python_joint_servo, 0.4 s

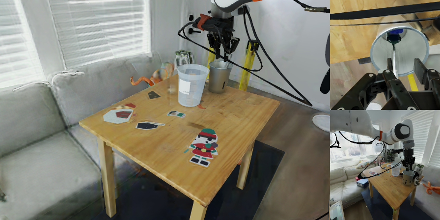R joints -9 16 -10 -84 -10 103 90, 613 -243 151, -3 -20 -98, 96 -27 3, 39. Camera 323 605 420, 48 -71 -52, -83 -56 0
arm.servo_j([-0.149, 0.285, -0.173, -1.474, -0.175, 1.792, 1.574])
arm.gripper.move(0.039)

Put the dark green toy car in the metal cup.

arm.servo_j([-0.152, 0.310, -0.172, -1.354, -0.169, 1.676, 1.542])
arm.gripper.move(0.038)
